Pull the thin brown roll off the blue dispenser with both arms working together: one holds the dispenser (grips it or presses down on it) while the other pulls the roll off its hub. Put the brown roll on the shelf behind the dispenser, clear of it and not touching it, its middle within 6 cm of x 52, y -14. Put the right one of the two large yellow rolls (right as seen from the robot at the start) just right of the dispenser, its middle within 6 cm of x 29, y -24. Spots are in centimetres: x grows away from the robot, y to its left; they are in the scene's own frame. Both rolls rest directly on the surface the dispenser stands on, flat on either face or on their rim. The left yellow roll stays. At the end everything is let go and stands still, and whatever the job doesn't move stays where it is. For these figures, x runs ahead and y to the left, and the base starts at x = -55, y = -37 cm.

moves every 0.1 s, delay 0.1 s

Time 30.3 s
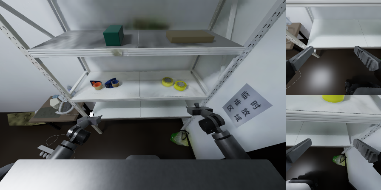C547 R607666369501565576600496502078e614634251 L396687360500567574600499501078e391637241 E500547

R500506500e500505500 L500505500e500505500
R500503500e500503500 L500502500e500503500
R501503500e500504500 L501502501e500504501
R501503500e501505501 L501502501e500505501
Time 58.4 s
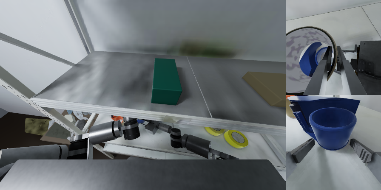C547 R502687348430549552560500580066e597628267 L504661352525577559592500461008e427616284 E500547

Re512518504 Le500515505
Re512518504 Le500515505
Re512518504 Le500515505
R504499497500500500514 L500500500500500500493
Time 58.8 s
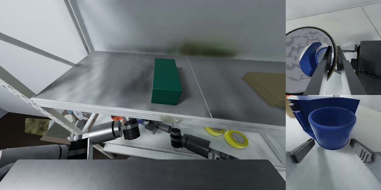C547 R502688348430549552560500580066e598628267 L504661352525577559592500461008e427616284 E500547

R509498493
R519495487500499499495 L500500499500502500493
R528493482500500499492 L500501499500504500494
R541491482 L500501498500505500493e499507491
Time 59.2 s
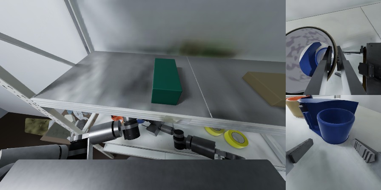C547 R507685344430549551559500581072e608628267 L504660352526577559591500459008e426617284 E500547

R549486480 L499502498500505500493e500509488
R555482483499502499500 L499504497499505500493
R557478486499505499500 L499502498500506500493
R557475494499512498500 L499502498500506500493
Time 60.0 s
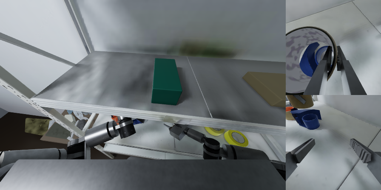C547 R554663335452554569582501557064e647619255 L503662350536577553582500443008e422621280 E500547

R553470502497520498500e511497481 L499502498500505500494
R544475502497516498500e505500484 L499502498500504500493
R535480500497514499500 L499501499500504500493
R523486500499509499500 L500500499e500503495
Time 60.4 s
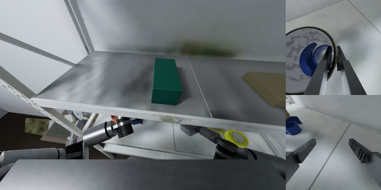C547 R572653336470558576593500536061e651617250 L503664349539577550579500438008e420622280 E500547

R514492500500505500500 L500500500e502503493
R507496500
R502498500
hold
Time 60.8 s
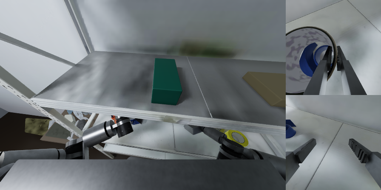C547 R578650336476559577596500529061e651617249 L503664350540577550578500437008e420622280 E500547

hold
R500503501e499503501 Le499503500
R500506501e500506501 Le499505501
R500506500e500508502 Le499507502
R500508500e500509501 L500502500e500508501
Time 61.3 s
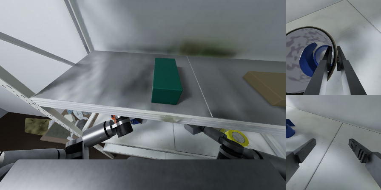C547 R578650336476558578596500529061e651617249 L503663349540577550578500437008e420622280 E500547

R500507500e500509501 Le500508502
R501509500e500509500 Le500507502
R500507500e500509501 L500497500e500507503
R500508500e499509501 Le500507502
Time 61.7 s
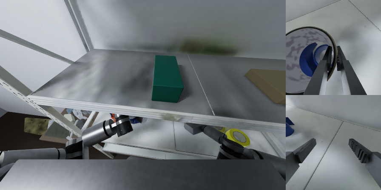C547 R578651336476559577596501529061e651617249 L503661350540577550578500437008e420622280 E500547

R499507500e500509502 L500497499e501507503
R500508500e499509501 Le501507502
R500507500e500509501 L500497500e501507503
R500508500e500509501 Le501507503
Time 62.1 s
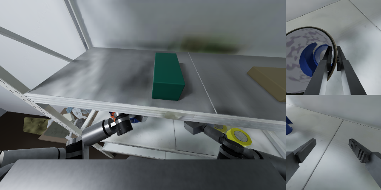C547 R578650336476558577596501529061e651617249 L503658350540577550578500437008e421621281 E500547

R500507500e500509501 L500497500e501506503
R500508501e500509500 Le501506502
R500507500e500508501 L500496500e501506503
R500508500e500509501 L500498500e501506503
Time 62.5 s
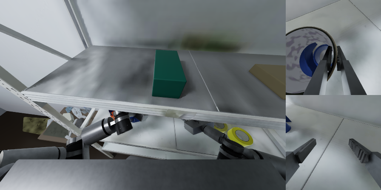C547 R578651336476559577596501529061e651617249 L503655350540577550578500437008e421620282 E500547

R500507500e500509501 L500497500e501507503
R500509500e500509500 Le501507502
R500507500e500509501 L500496499e501506503
R500508500e500509501 L499498500e501506503
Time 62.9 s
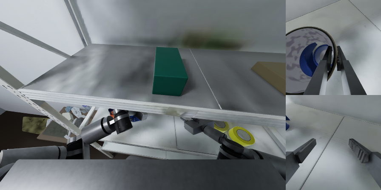C547 R578651336476559577596501529061e651617249 L503652350540577550578500437008e422619282 E500547

R500505500e500507502 L500497500e501505503
R501504501e500505501 Le501503501
R500503500e500503501 L500496500e501502501
R500503500e500504501 L500497500e501502502
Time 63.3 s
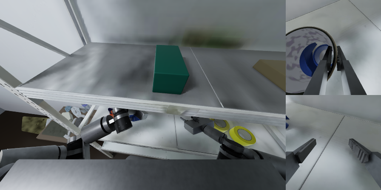C547 R578650336476558578596501529061e651617249 L503650349540577550578500437008e422619283 E500547

R500502500e500505501 L500498500e500503502
R500502500e500506502 Le501504502
R500503500e500506503 Le501505502
R500504500e500505501 Le500504501
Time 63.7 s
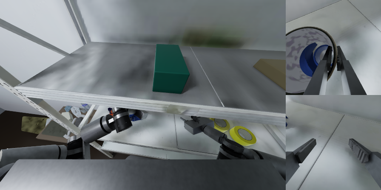C547 R578650336476559578596501529061e651616249 L503648349540577550578500437008e423618283 E500547

R500502500e499503501 Le500502501
R500502500e500504501 Le500503501
R500503500e500505502 Le500503502
R500503500e500505502 Le500504502
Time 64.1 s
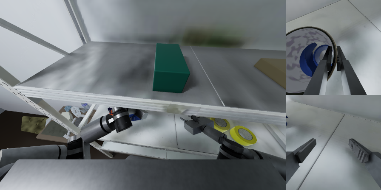C547 R578651336476558578596501529061e651617249 L503648349540577550578500437008e423618284 E500547

R500503501e500504501 Le500504500
R500502500e499503501 Le500502500
R500502500e500504501 Le500503501
R500503500e500505501 Le500503502
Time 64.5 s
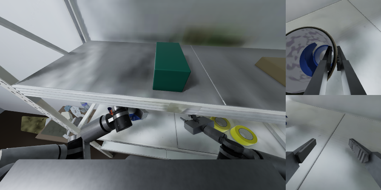C547 R578651336476558577596501529061e651617249 L503647350540577550578500437008e423618284 E500547

R500503500e500506502 Le500504502
R500503500e500506503 Le501505502
R500503501e500504501 Le500504500
Re500502501 Le500502500
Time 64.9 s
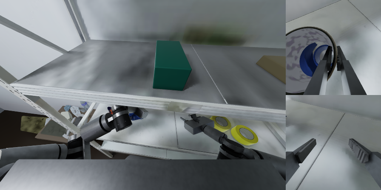C547 R578650336476558578596501529061e651617249 L503645350540577550578500437008e423617284 E500547

Re500502501 Le500501501
Re500502501 Le500501501
Re500502501 Le500502500
Re500502501 Le500502500
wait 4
L494500500 B501499494
L488500500500499500494 B501498489
L487501500500497500494 B500497484
L487501500 B500496482
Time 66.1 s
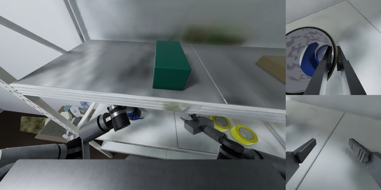C547 R578650336476558578596501529061e652617249 L500644350540577550578500438008e422618284 E500547

L487501500500498500494 B500495480
L487501500500497500494 B500495479
L487501499500497500494 B500495479
L487501499500497500494 B501495479
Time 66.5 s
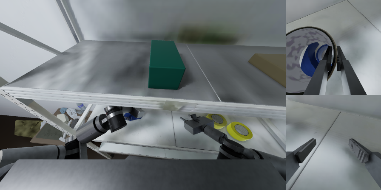C547 R578650336476558578596501529061e651617249 L495644349538577552581500441008e419620283 E500547

L487501500 B501495479
L487501499500498500494 B501495479
L487501499500497500494 B500495479
L487501499500497500494 B500495479
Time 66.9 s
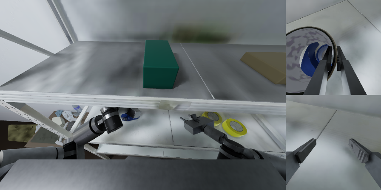C547 R578650336476558578596501529061e651617249 L489644349536576553583500444008e416622282 E500547

L487501499500497500494 B500495479
L487501499 B500495479
L487501498500498500494 B500496479
L487501498500497500494 B500496479
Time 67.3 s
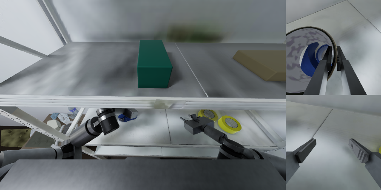C547 R578650336476558578596501529061e651617249 L483644349534576555585500447008e413624280 E500547

L487501498500497501494 B500496479
L487501498500497500494 B500495479
L487500498500497500494 B500495479
L487501498 B500495479
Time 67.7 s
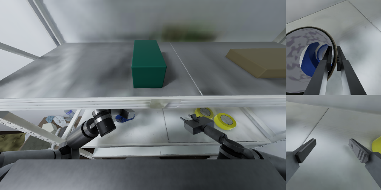C547 R578650336476558578596501529061e651617249 L478644348531576556587500451008e411625279 E500547

L487501498500498500494 B500495479
L487501498500497500494 B500495479
L487501498500497500494 B500495479
L493501499 B500496485
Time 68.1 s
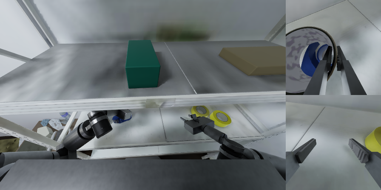C547 R578650336476558578596501529061e651617249 L472644347529576557589500454008e408627277 E500547

B500498490
B500499494
hold
hold
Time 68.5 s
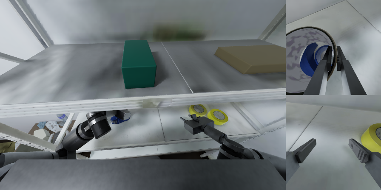C547 R578650336476558578596501529061e652617249 L471644347529576558589500455008e407627277 E500547

hold
hold
R505501500 L502501505
R510501499499501500500 L503501510
R522500499498503499500 L508502520499502500494
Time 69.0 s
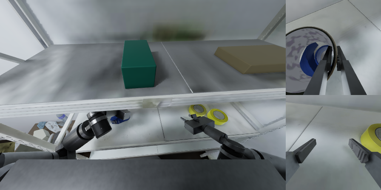C547 R580651336476559577596500529061e654615248 L471645348528577557590501456008e408626279 E500547

R531500500498504499500 L512502530
R543499500497505500500e520484481 L515503538500503500494
R552499499496506500500e523479477 L517503543501504500494
R556500498495507499500 L518502545500503500494
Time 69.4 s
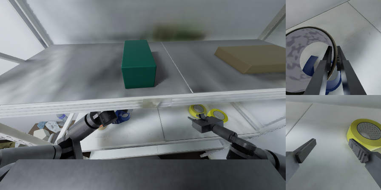C547 R598650336483562576598501521061e662607242 L477647364530577556587501451008e410619287 E500547

R557499499495507499500 L518502545500503500494
R557499499496506499500 L515505538e502471527
R558498499496506499500 L512509532500502499494e499473524
R557499498496507500500e516467483 L507520519
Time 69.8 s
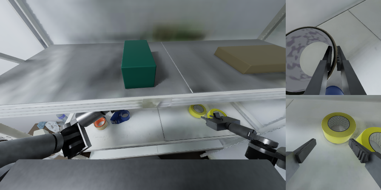C547 R619649336489567574599501513061e671595235 L483649379533577554586500448008e413610296 E500547

R558499499496507499500e513468484 L505529509
R556500498495506499500 L502532503
R554498499496506500500 L501528500
R545498499497506500500 L500520499e498501500
